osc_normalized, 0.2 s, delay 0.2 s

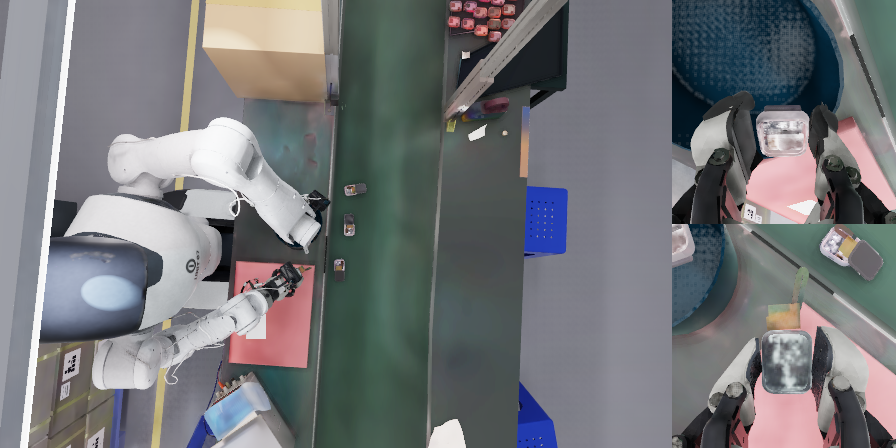R 352 -35 106, 55 45 -70, 63 -78 -1, 37. L 373 116 96, 0 0 -100, 85 -53 0, 37. Camera 480 83 1281, 0 5 -100, 100 7 0

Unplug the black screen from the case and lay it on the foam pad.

[-0.036, -0.054, -0.108, -0.054, 0.071, -0.016, 1.00, -0.010, -0.008, -0.141, -0.003, 0.008, 0.000, 1.00]
